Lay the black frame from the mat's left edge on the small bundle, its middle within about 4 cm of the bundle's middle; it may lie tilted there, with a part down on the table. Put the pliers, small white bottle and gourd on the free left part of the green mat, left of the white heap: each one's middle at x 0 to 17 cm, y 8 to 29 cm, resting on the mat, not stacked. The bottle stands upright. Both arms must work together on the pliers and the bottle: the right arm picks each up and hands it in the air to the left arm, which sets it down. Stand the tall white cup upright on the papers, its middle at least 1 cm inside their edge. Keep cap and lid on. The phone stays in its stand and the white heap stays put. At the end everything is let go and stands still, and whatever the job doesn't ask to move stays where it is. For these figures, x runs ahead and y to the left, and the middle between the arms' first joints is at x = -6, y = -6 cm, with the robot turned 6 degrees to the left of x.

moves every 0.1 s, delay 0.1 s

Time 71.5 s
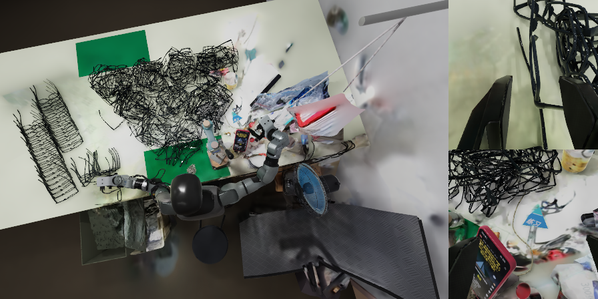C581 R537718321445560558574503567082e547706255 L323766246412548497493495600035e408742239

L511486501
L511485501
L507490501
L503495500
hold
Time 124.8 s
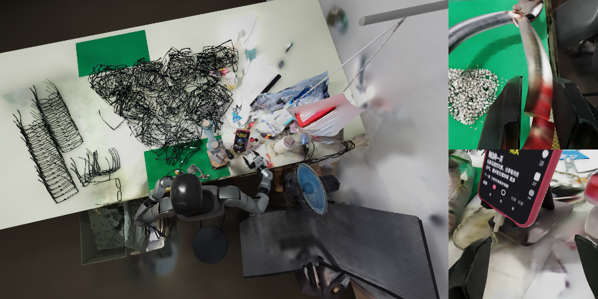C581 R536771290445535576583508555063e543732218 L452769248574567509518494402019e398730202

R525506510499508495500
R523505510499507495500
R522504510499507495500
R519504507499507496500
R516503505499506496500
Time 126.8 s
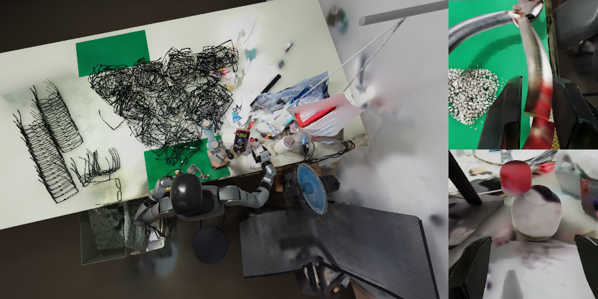C581 R550774299464539585592501538063e543734226 L452769248574567509518494402019e399730201

hold
L500499501500498499490e501500497
L499498503500493497490e504500491
L497495505499485493490e509501482
L492494508499478490490e515499473
L482493511500471490490e520496467
L470495511499465492490e524491464
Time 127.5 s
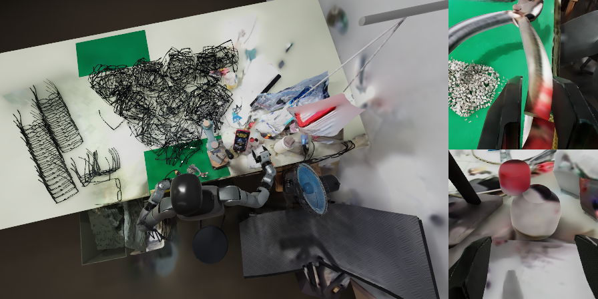C581 R550774299465539585592501538063e543734226 L450768248577560522536489407019e403729194

L458496508499461495490e527485462
L447497502498460499490e529479464
L440498494497460504490e530474468
L438497486497463507490e529472473
L443495481497469509490e526472479
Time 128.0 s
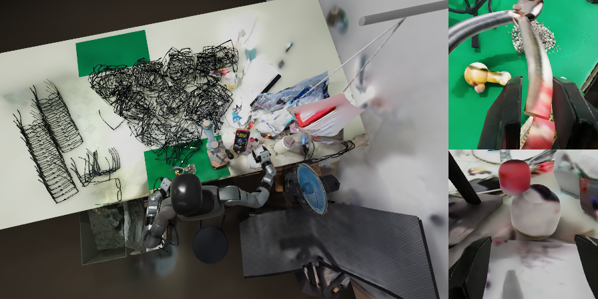C581 R550774299465539585592501538063e543734226 L431767247553560560582483445019e415722179

L452494482497476509490e520477486
L468495487498485507490e512485492
L483497494499492504490e506493497
L493499497499497502490
L497500498
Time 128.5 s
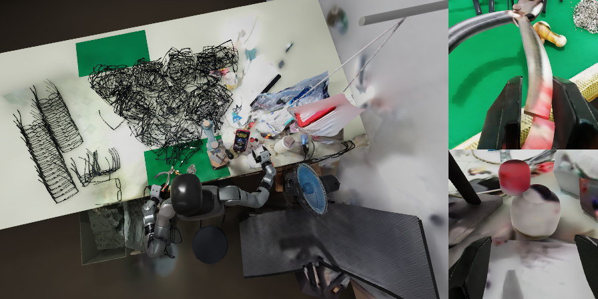C581 R550774299465539585592501538063e543734226 L416766242529566570595491469019e422714173

L498501497
L499501497
L499502497
L499501498
hold
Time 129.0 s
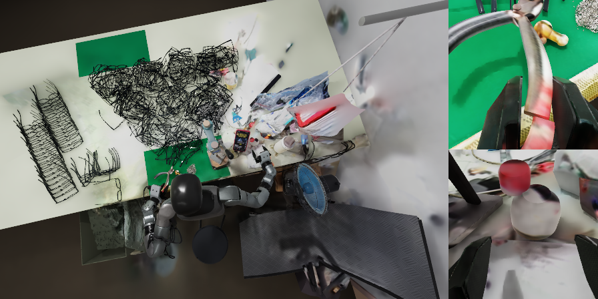C581 R550774299465539585592501538063e543734226 L415765242528566569595491470019e423714173

L496502501501497500490e503503500
L489506506504489503490e510512499
L479511511506478505490e519524500
L473516514508470507490e527533502
L472519515507466507490e530538507
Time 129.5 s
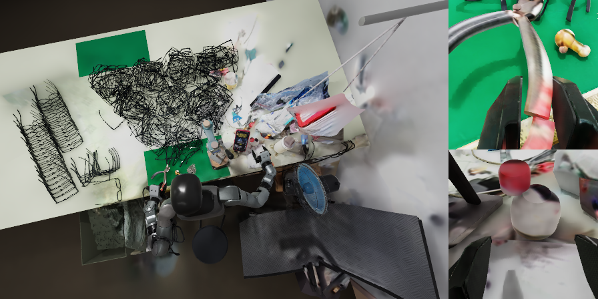C581 R550774299465539585592501538063e543734226 L409768245508561579600496493019e429721174

L476520515507466505490e532538513
L483519514505469503490e530535516
L490515512504475501490e525527516
L497510508502484501490e516516512
L500505505500494501490e507507506
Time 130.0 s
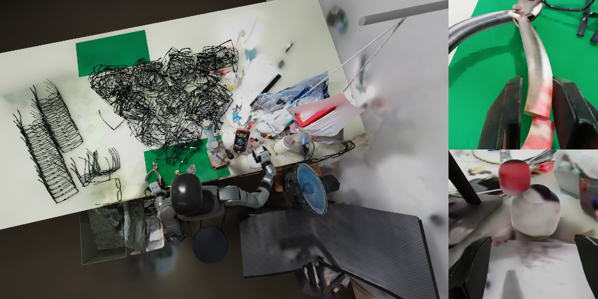C581 R550774299465539585592501538063e543734226 L401775251471554579593498536019e440734178

L502501503
L502499503
L501498503
L501498503
L501498503
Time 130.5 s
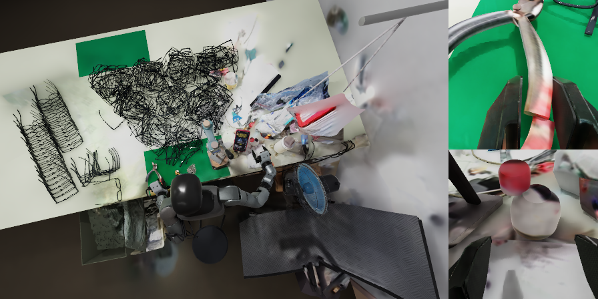C581 R550774299465539585592501538063e543734226 L401776251468554577592499539019e441736180

L501498502
L501498502
hold
hold
L500504501500498500490
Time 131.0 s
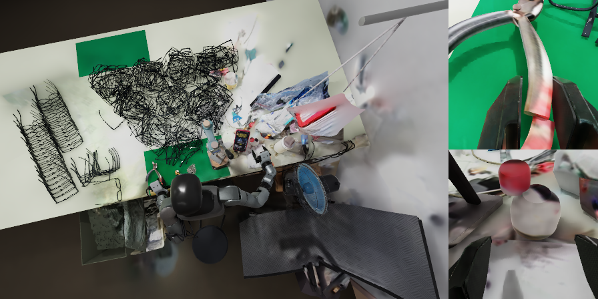C581 R550774299465539585592501538063e543734226 L402775252468554578592499539019e441736180

L501508502
L501512502499497500490
L501513501499496500490
L501510501499497500490
L501508500
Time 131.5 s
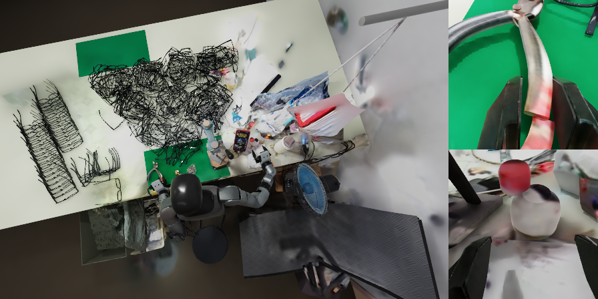C581 R550774299465539585592501538063e543734226 L402778253465553577591499542019e442738181

L501506500
L500504500499499500517
L500503500500499500517
L500503499499499500514
L501504497
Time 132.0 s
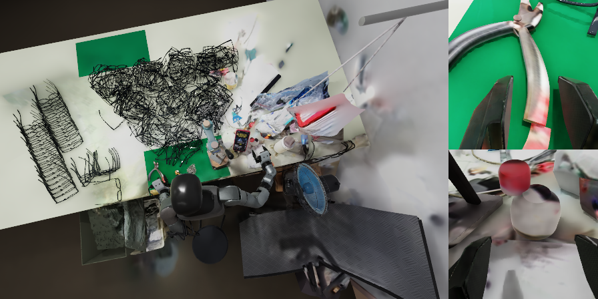C581 R550774299465539585592501538063e543734226 L402779254463552577590500543034e443739182

L501505497
L502505497
L501504497
L502498495499500499511
L503492493499500499511
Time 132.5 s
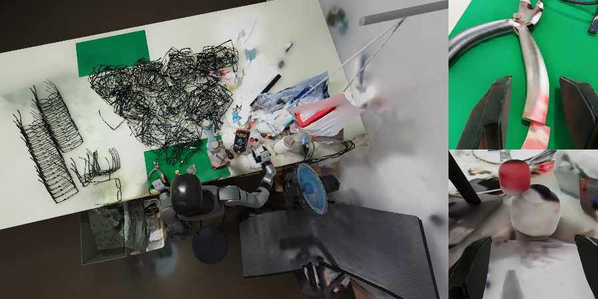C581 R550774299465539585592501538063e543734226 L402780253463553576590500543037e443738182

L503485494500500500506
L503482496
L503483495
L502488497
L501493500
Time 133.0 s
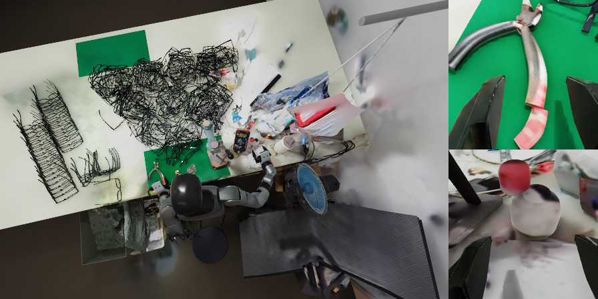C581 R550774299465539585592501538063e543734226 L403775250463555575590502543045e445734179

L500497501
hold
hold
R498505510
R497510520
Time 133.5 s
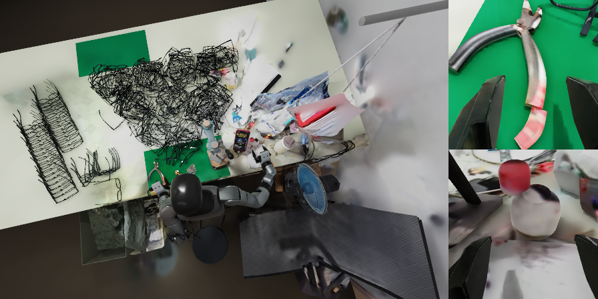C581 R550774299465539585593501538063e543735227 L403774250463554575590501543045e445734179

R493513525
R492513521
R492511515
R493509512
R493508511498500500500
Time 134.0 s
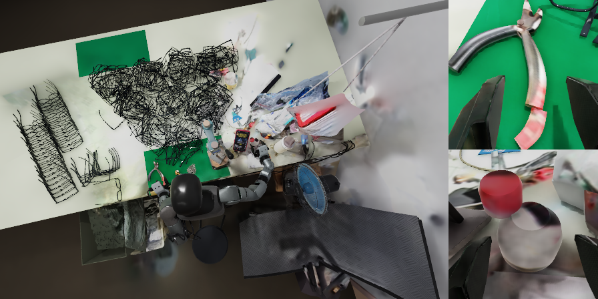C581 R548778309465539585593500538063e541737235 L403774250463554576590501543045e445734179

R494506508
R494505506
R496503503500500500460
R496502503500500500460
R496501502500499501460
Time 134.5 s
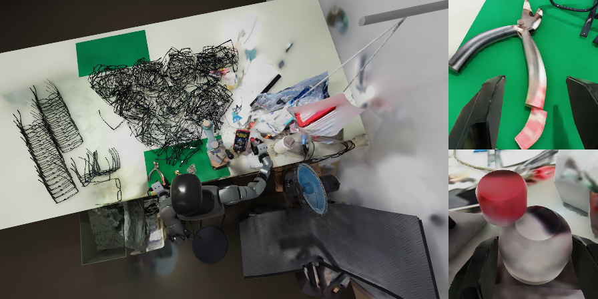C581 R548779311466540585593500537051e540738238 L403774250463554576590501543045e445734179

R496501502500499501460
R496501502500499501460
R496493502
R496485502
R495486502
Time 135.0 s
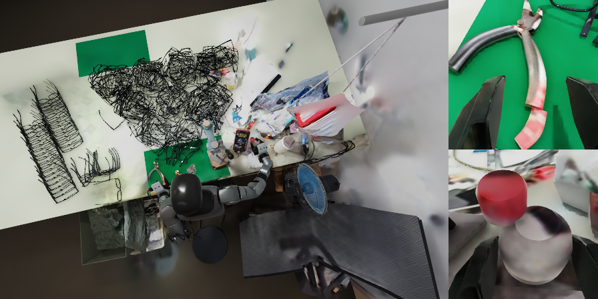C581 R547779311466541585593500537051e540738238 L403774250463554576590501543045e445734179

R497488505
R500493504
R501495503
R501494503
R501495503
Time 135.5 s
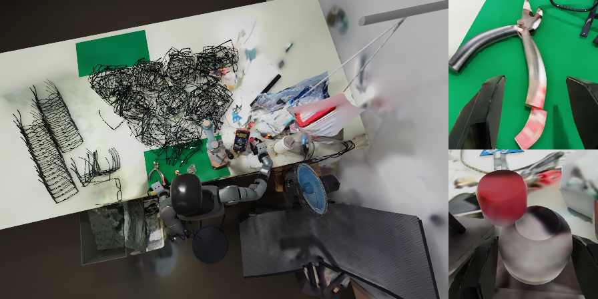C581 R546777311465541584592501538051e541737236 L403774250463554576590501543045e445734179

R501496502
R501497501
R501498501
hold
hold
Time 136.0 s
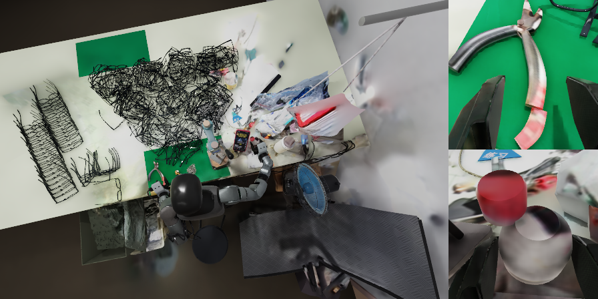C581 R547776311465540585593501537051e542736235 L403774250463554576590501543045e445734179

hold
R501495486497499506490
R503489472495498513490
R501489475495498513490
R493485477497496515490
R488482473497494516490
R489484474497495514490
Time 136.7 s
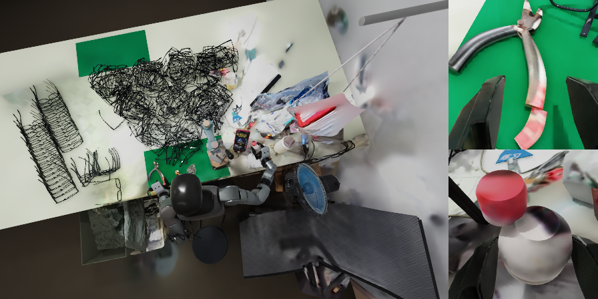C581 R547772301456539581590518540051e544733229 L403774250463554576590501543045e445734179

R484483476500494513490
R479483474502494513490
R477484472502493513490
R473485473504493512490
R470486474506493510490
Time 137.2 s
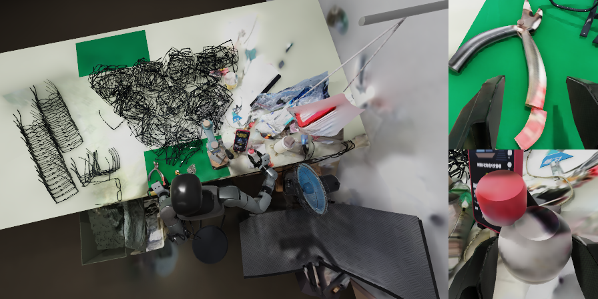C581 R539766289442529576581534548051e544730218 L403774250463554576590501543045e445734179

R468487473508493509490
R478490483506495505490
R474494486507495502490
R467498486508494500490
R460499483509492499490
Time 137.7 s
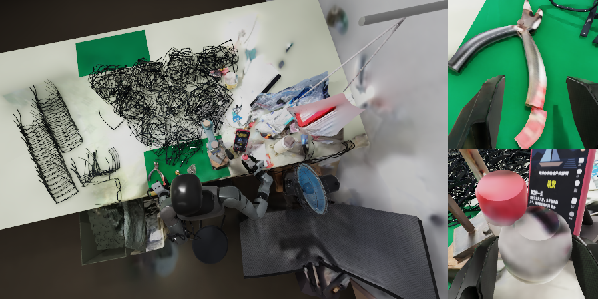C581 R527760282434515574573535558051e540731211 L403774250463554576590501543045e445734179

R471500487506494498490
R470501488505493496490
R465503488506492495490
R457503486507490494490
R455503486507488493490
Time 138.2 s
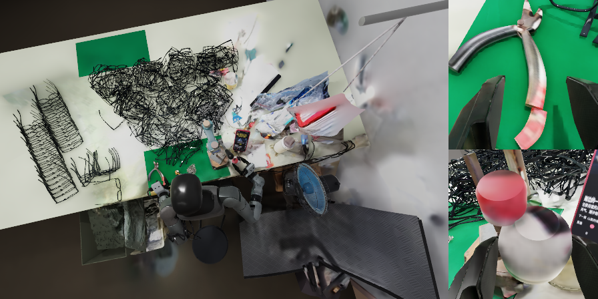C581 R513759278427509568568524569051e535733207 L403774250463554576590501543045e445734179

R454503486506486492490
R459504487505487493490
R458504489505486494490
R456504491505485495490
R460504492504486497490
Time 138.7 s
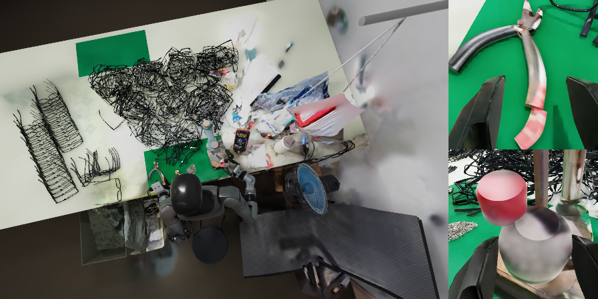C581 R496760274417511554555509583051e532735207 L403774250463554576590501543045e445734179

R460506491502486497490
R457507491501485497490
R460506491500486497490
R461507491499486495490
R462508490498487494490
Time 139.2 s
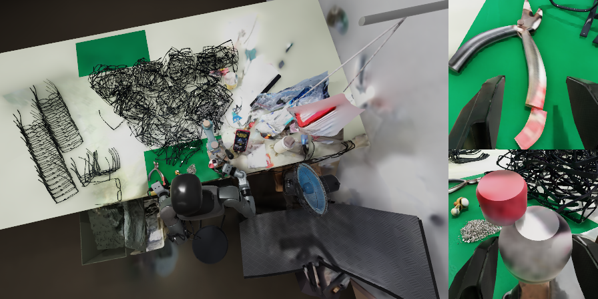C581 R481762273408514536537502593051e532740213 L403774250463554576590501543045e445734179

R464507491498488494490
R472506491498491495490
R477505492498493495490
R479505493498494495490
R481504493498495495490
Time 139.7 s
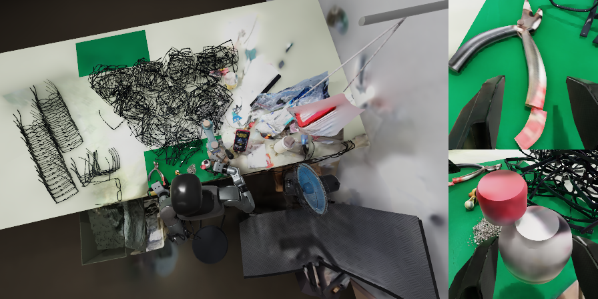C581 R470765272406524524525500597051e531743218 L403774250463554576590501543045e445734179

R483503493499496496490
R485501494499496497490
R486501495499496497490
R486501495499497497490e492505503
R486501494499497497490e492505502
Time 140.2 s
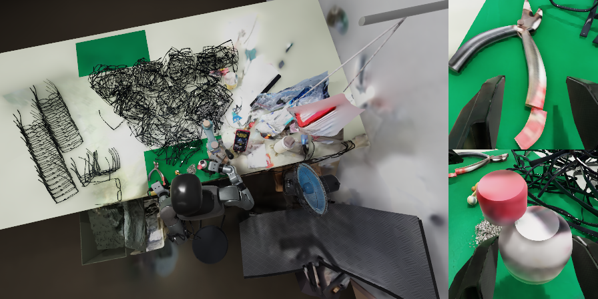C581 R465767271407531519520499598051e530744221 L403774250463554576590501543045e445734179

R488500494499497498490
R491499494
R493498494
R493497495
R493497495
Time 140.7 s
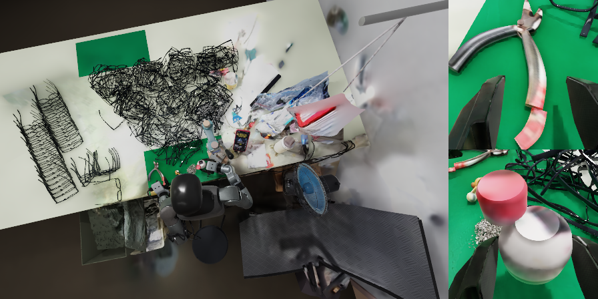C581 R463767271408534518519499598051e529745222 L403774250463554576590501543045e445734179

R493497495
R495498496
R498499498
hold
hold
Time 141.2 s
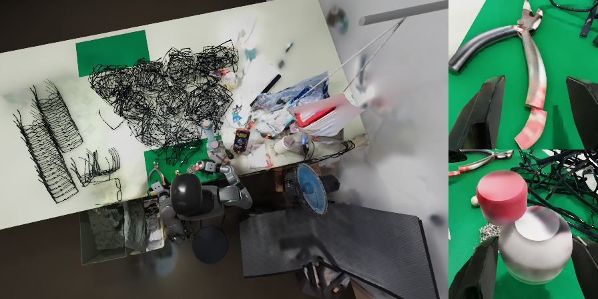C581 R462767270407533517518500598051e528746222 L403774250463554576590501543045e444734179

hold
L503499504501502499500e498501501
L511497515504509498500e493505502
L523492531509519496500e484510504
L537487543512529494500e475514508
L550482547514537493500e469516511
L561477544514543493500e464517516
L568474534513548494500e461516521
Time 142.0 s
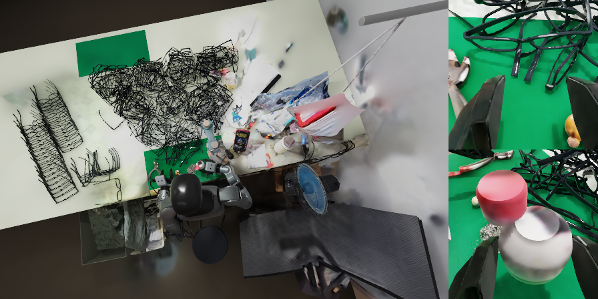C581 R462767270407533517518500598051e528746222 L417767266498541591600492506045e435739183

L570472522512552496500e459514525
L567474508510553499500e458510529
L560478495507552501500e459506532
L550483485505549504500e462501532
L538488479503545506500e467497531
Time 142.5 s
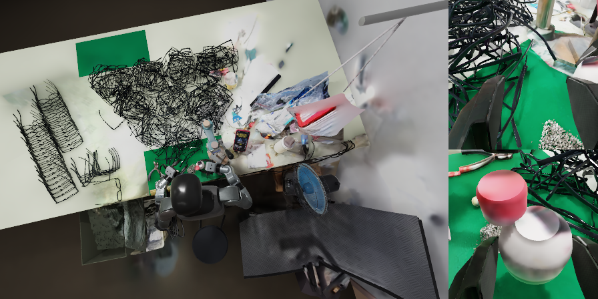C581 R462767270407533517518500598051e528746222 L447754273571526565568498426045e416744196

L526492476501539507500e471494528
L516495477499532507500e477493524
L509497481498524506500e483493519
L504499489498515504500e489495512
L501499495499507502500e495497506
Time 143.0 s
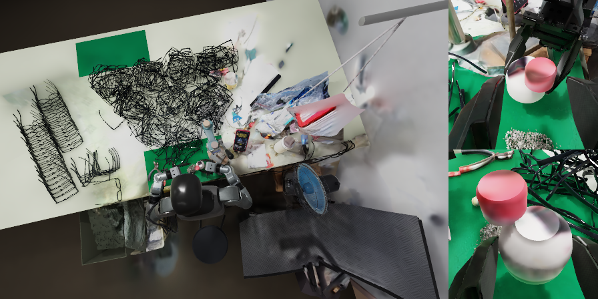C581 R462766270407533517518500598051e528746222 L455752264590534528529504404045e406742205

hold
hold
L499499502
L499499502
L499499501
